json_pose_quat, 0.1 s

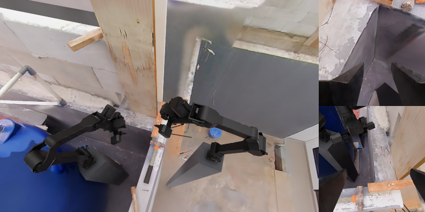R 143 -56 287, 31 69 -65, 92 -40 1, 86. L 164 160 78, 6 -54 -84, -99 -10 0, 36. Camera -176 -35 975, 49 -3 -87, -5 -100 1
{"right": {"position": [0.143, -0.056, 0.287], "rotation": [0.224, -0.760, -0.500, -0.351], "gripper": 0.086}, "left": {"position": [0.164, 0.160, 0.078], "rotation": [0.188, 0.712, -0.644, 0.210], "gripper": 0.036}}

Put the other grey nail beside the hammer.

{"left": {"position": [0.228, 0.168, 0.073], "rotation": [0.184, 0.780, -0.532, 0.272]}}
